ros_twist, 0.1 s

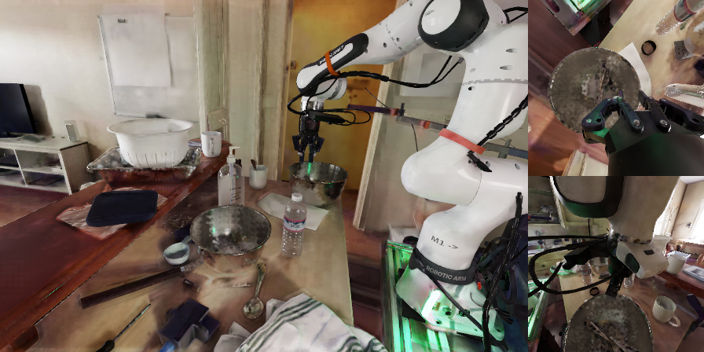R 422 -303 196, -6 23 -97, 66 74 14, 40. Camera 214 636 505, 35 -86 -38, -92 -39 4

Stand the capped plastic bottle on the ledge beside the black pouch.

twist: {linear: {x: -0.021, y: 0.064, z: 0.022}, angular: {x: -0.08, y: -0.11, z: 0.16}}
gripper: {position: 0.041}
